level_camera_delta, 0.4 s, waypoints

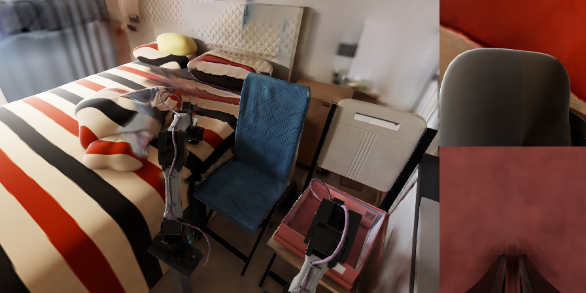R 418 881 519, 20 95 22, 75 -1 -66, 10. L -147 716 1014, 6 86 51, 99 0 -13, 86. Camera 911, 0 60 80, 100 0 0

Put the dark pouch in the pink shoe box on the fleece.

R499473499500500500499 L500500500500500500495
